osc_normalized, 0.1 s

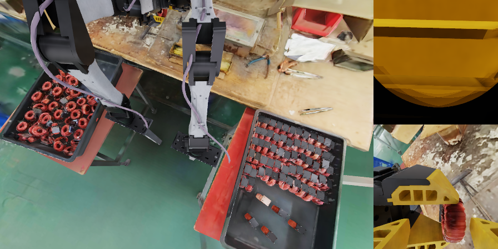R 436 164 216, 5 83 -55, 73 -40 -55, 54. L 434 183 185, 68 -61 -40, -70 -40 -59, 47. Camera -77 -168 654, 23 12 -96, 41 -91 -1

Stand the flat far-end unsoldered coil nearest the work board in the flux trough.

[0.001, 0.000, 0.005, 0.000, 0.000, 0.000, -0.14, 0.000, 0.000, 0.000, 0.000, 0.000, 0.000, 0.96]
